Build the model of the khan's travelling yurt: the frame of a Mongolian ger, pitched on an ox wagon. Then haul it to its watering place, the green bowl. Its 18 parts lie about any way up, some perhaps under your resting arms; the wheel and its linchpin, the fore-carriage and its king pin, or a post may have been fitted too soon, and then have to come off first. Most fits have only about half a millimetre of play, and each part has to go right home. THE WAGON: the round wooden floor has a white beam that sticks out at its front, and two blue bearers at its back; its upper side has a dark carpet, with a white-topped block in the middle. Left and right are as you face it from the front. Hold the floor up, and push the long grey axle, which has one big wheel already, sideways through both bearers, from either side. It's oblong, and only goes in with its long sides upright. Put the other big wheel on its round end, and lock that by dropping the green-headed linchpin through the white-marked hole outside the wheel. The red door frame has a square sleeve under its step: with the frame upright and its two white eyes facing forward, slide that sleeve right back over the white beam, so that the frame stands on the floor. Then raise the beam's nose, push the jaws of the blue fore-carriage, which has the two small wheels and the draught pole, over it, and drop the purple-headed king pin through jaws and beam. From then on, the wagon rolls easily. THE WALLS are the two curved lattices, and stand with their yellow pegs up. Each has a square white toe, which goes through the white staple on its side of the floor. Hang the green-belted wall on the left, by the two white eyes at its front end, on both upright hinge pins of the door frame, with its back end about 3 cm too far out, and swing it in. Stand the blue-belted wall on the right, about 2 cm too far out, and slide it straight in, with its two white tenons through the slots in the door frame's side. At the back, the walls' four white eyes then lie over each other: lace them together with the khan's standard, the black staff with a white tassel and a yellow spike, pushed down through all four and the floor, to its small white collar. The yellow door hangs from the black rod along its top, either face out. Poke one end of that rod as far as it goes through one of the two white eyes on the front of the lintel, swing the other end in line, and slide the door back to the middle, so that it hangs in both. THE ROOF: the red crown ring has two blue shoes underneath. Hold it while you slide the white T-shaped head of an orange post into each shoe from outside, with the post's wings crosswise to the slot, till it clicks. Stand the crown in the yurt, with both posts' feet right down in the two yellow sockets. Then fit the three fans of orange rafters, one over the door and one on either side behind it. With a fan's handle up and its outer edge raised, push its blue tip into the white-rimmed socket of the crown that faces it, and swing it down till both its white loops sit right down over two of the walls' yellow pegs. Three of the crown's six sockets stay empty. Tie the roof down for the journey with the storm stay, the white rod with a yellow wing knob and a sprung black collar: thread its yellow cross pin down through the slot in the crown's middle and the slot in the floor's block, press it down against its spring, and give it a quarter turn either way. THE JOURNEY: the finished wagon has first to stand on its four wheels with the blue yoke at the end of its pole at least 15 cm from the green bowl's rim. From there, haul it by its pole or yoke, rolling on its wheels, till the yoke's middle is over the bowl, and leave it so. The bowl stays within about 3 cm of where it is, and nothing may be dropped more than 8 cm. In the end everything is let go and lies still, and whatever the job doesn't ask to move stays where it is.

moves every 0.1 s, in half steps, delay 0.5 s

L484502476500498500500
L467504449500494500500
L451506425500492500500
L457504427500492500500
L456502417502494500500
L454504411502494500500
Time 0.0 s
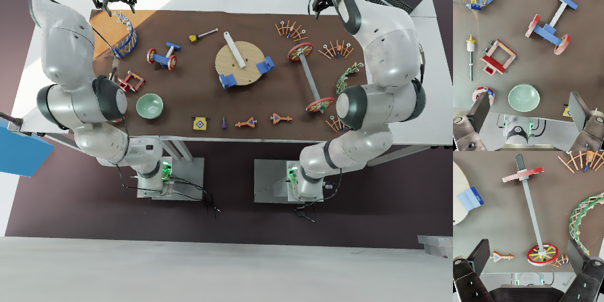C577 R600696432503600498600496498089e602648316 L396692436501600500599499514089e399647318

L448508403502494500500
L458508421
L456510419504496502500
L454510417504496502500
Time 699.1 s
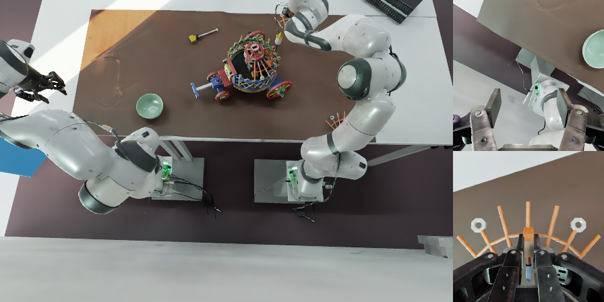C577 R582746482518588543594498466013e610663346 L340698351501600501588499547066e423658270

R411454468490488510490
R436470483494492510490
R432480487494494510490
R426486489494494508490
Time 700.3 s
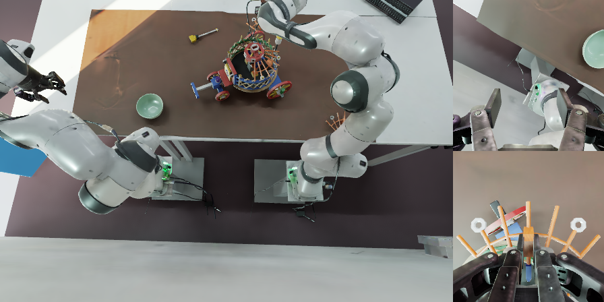C577 R545727461508595531599496486013e600657338 L340698351501600501588499547066e423658270

R464502499498504510490
R464502499498504510490
R464502501498504512490
R468502501498506512490
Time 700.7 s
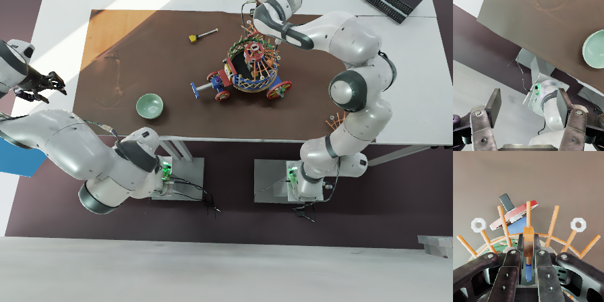C577 R541729459507595529599497488013e599657339 L340698351501600501588499547066e423658270

R474502503498506512490
R478500506498506510490
R480500508498506510490
R480500508498506510490
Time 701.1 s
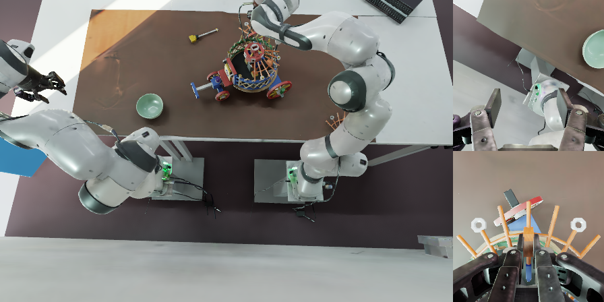C577 R538729458507596529599496489013e599658339 L340698351501600501588499547066e423658270

R480500508498506510490
R482500508498506510490
R488500508500504508490
R494500506
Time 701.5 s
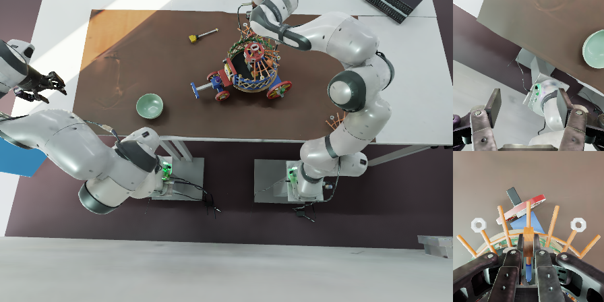C577 R537729458506596528599496490013e599658339 L340698351501600501588499547066e423658270

hold
hold
hold
R502498498
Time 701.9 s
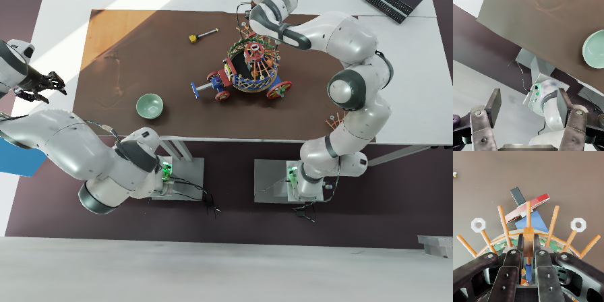C577 R535730458503596528599500487013e599659340 L340698351501600501588499547066e423658270

R504498498
R504498498
R504500498
hold
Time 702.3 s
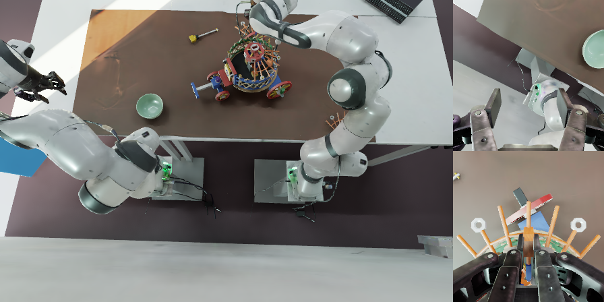C577 R534730459502596527599501487013e599659341 L340698351501600501588499547066e423658270

hold
R502500496
R502502496
R502504484500500496490
R500508476
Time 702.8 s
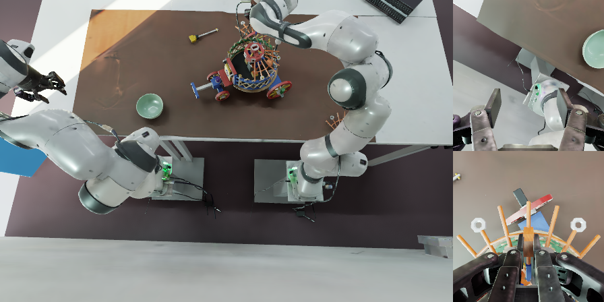C577 R535729459502596528599502487013e599659341 L340698351501600501588499547066e423658270

R501506472
R503504472
R505500472
R507500474
R506500480502502496490
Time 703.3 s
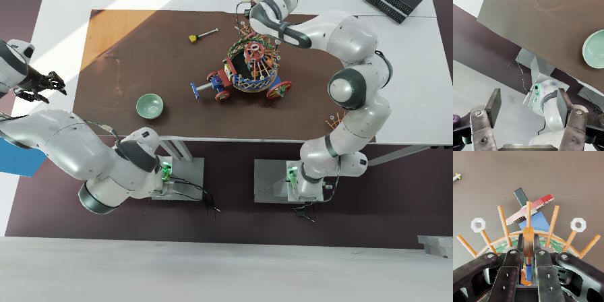C577 R534730458502596527599502487013e599659341 L340698351501600501588499547066e423658270

R506500480
R504500480
R504500480
R504496486
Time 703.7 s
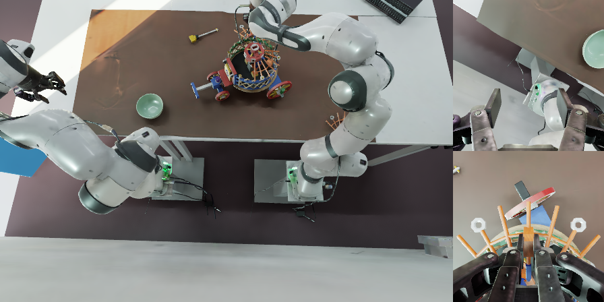C577 R533731454502596527599501488013e599657339 L340698351501600501588499547066e423658270

R506494490
R506494494
R506494496
R504494496
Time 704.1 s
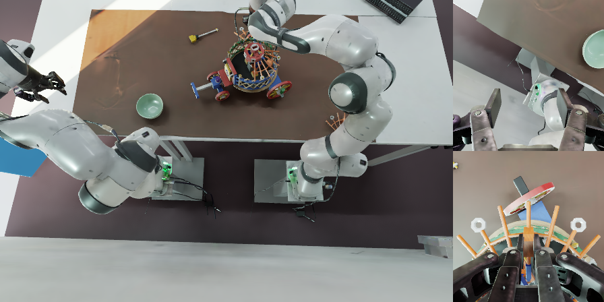C577 R533732453503596527599500488013e598656337 L340698351501600501588499547066e423658270

R504494496
R504494496
R502496496
hold
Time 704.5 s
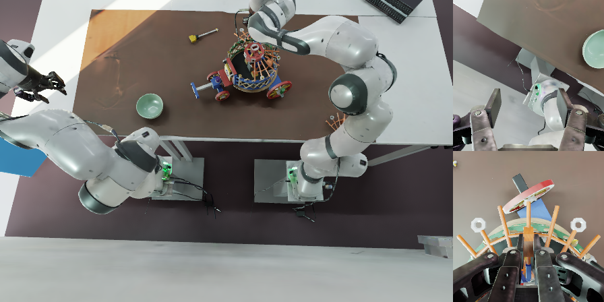C577 R533732452503596527599500487013e598656336 L340698351501600501588499547066e423658270

hold
hold
hold
hold
R500500500
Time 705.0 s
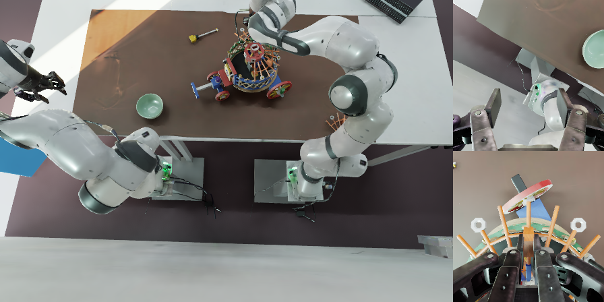C577 R534732451504596528599500487013e598655335 L340698351501600501588499547066e423658270

R498502498
R498502496
R498504492
R500504490500498500490
R500502488
R500500486
R500500484
R500498486
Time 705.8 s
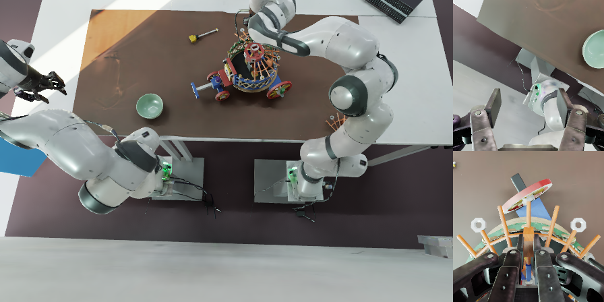C577 R533732451504596528599500487013e598655334 L340698351501600501588499547066e423658270

R500498490
R502498494
hold
hold
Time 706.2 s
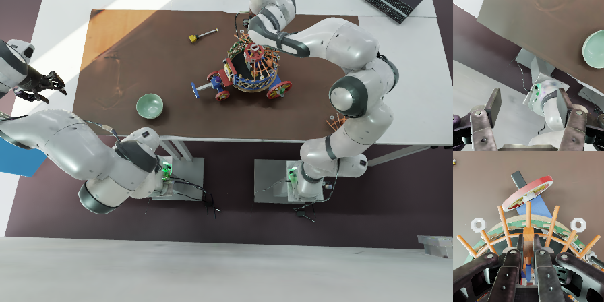C577 R533733449503596528599500487013e598654333 L340698351501600501588499547066e423658270

hold
hold
R498498496
R500500494
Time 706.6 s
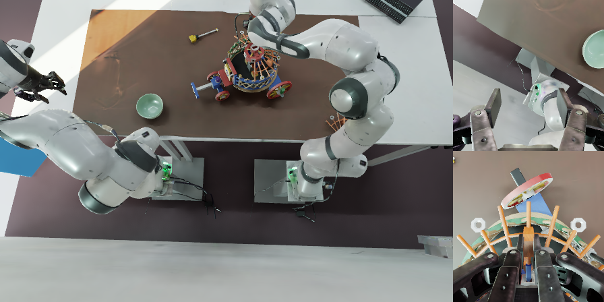C577 R533733448504596528599500486013e598654332 L340698351501600501588499547066e423658270

R500502492
R502504492
R502502494
hold
hold
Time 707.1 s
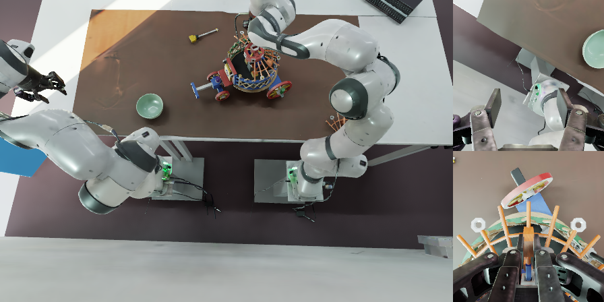C577 R533733448504596528599500487013e598654332 L340698351501600501588499547066e423658270

hold
hold
hold
R500500502498498500490
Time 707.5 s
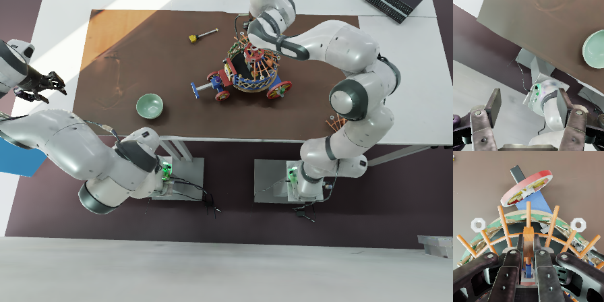C577 R533733447504596528599500487013e597653331 L340698351501600501588499547066e423658270

R500502502496498500490
hold
R500502502494500500490
R498502502494500500490
R498502502492500500490
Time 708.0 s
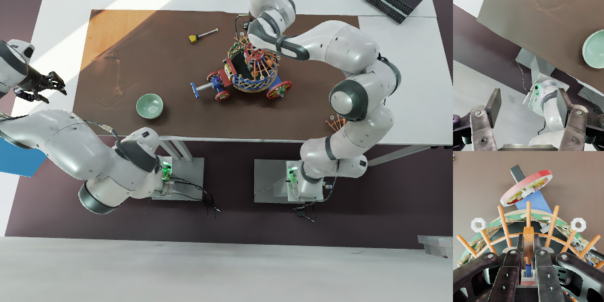C577 R533733447504596528599500487013e597653330 L340698351501600501588499547066e423658270

R496502504492500502490
R494502506492500502490
R492504508494500502490
R490504508
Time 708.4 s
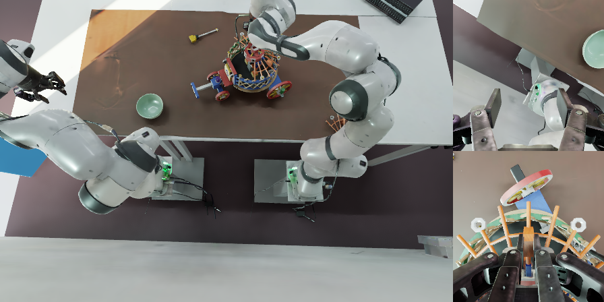C577 R534733446504596527599499488013e597653331 L340698351501600501588499547066e423658270

R492504506496500502490
R496502502
R502502502496500500490
hold
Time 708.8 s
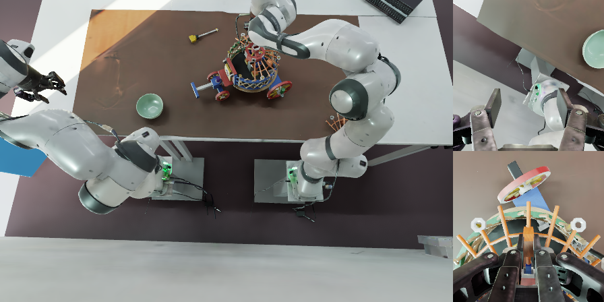C577 R534733446504597524599499487013e598654332 L340698351501600501588499547066e423658270

R504500500496500498490
hold
R502502500496500500490
hold
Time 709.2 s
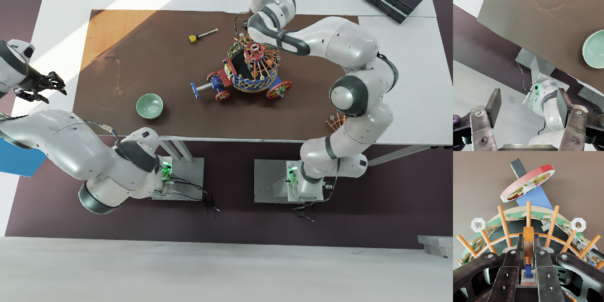C577 R533734447503598521599500488013e598655335 L340698351501600501588499547066e423658270

R502502500496500500490
hold
R500502498494500500490
hold
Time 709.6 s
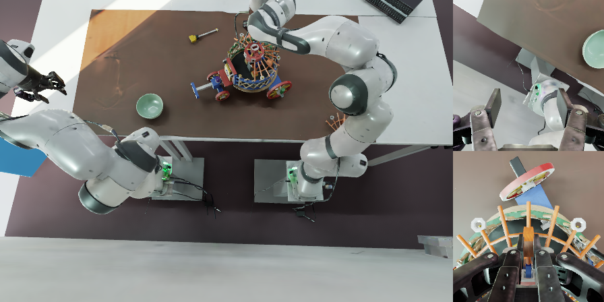C577 R533734447503598519599499488013e598656336 L340698351501600501588499547066e423658270

R500502498494500502490
R500502498494500502490
R500502498494500502490
R498502498492500502490
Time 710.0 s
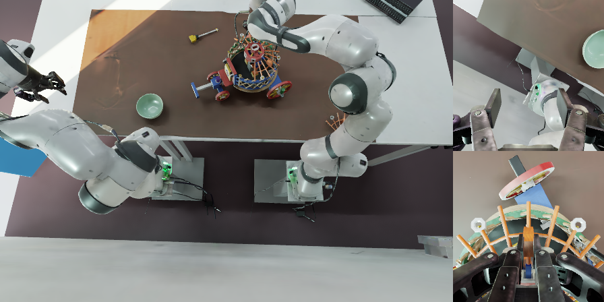C577 R534734447503598518599499488013e598656337 L340698351501600501588499547066e423658270

R498502498492500502490
R498502500492500502490
R498502500492500502490
R498502500492502502490
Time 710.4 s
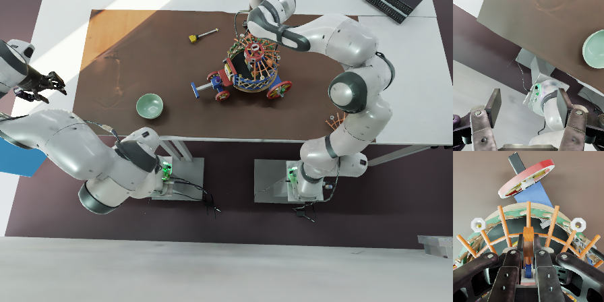C577 R534735447503599515599499488013e598657339 L340698351501600501588499547066e423658270

R500504500492502502490
R500504500492500502490
R500504500492500504490
R500502500492500504490
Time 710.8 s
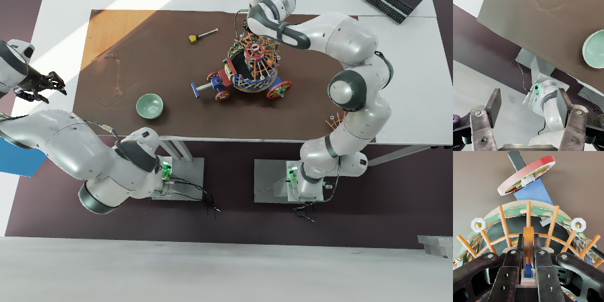C577 R534735447503599512599499488013e599658340 L340698351501600501588499547066e423658270

R500502502492500502490
R498502502492500502490
R498502502492500502490
R500502502490500502490
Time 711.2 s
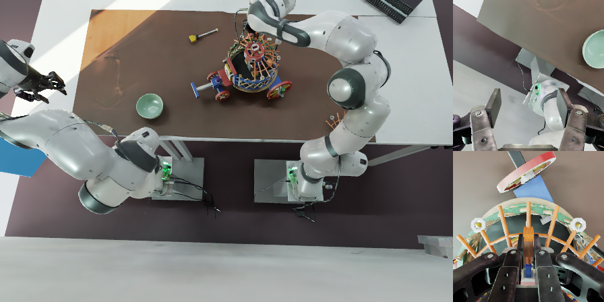C577 R534736446502600507599499488013e599660343 L340698351501600501588499547066e423658270

R500502502490502502490
R500500502490502502490
R498502500492500502490
R498504500492500502490
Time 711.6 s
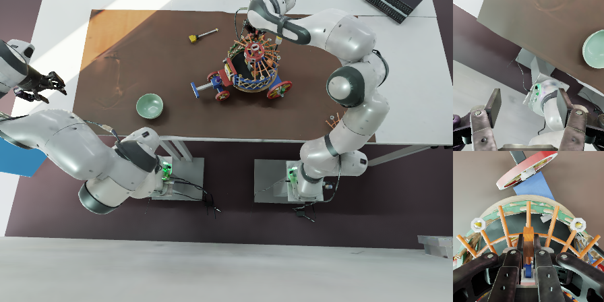C577 R534736446501600503599499488013e599662345 L340698351501600501588499547066e423658270

R498504500492500502490
R500506498490500502490
R500506498492500502490
R500506498494500502490
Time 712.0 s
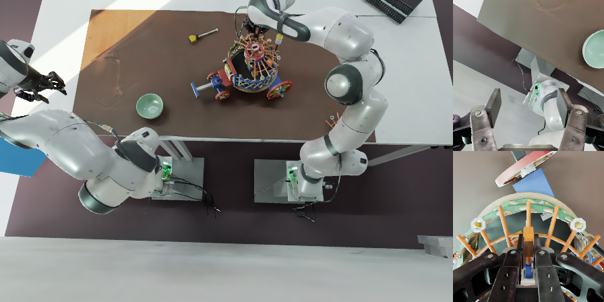C577 R534736447501600499599499488013e598664348 L340698351501600501588499547066e423658270

R500506498
R500504498
R498504498
R498504498
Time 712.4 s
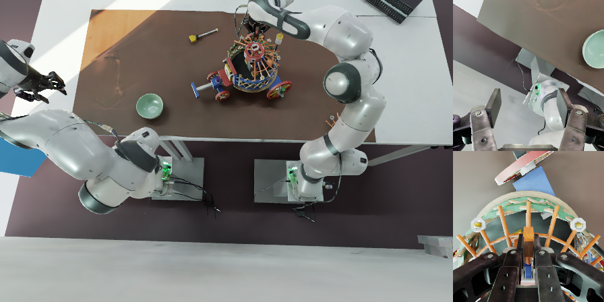C577 R534736447500600496599499488013e598665349 L340698351501600501588499547066e423658270

R500504498
R500504498
R500504498
R500504498
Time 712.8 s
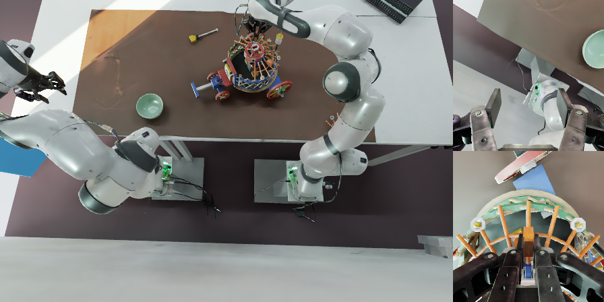C577 R533736447500600495599500488013e598666350 L340698351501600501588499547066e423658270

R500504498
R500504498
R500504498
R500504498500500500514
R500504498
R500504498500500500514
R500498502502500500505
R502488504
R502486502
R502464504
R502442506
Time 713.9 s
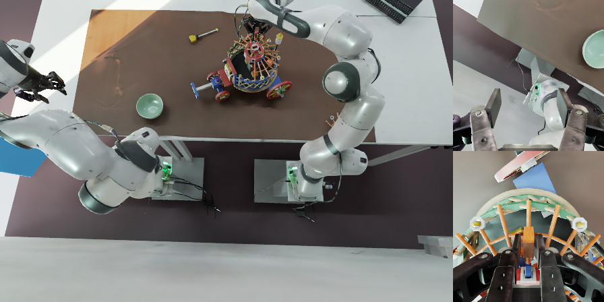C577 R533738446500600493599500488027e598666350 L340698351501600501588499547066e423658270

R502416506
R504398504
R502416502
R502442500
R504468500
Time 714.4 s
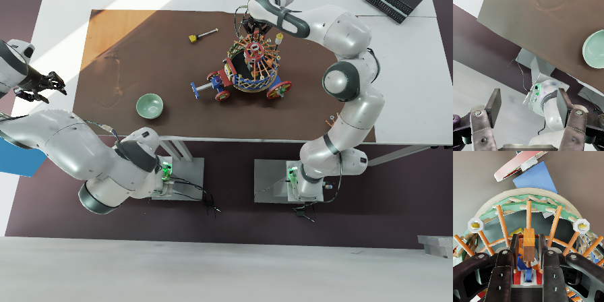C577 R533736447499600493599500488026e597667351 L340698351501600501588499547066e423658270

R506482500
R508486500
R506484498
R504486498
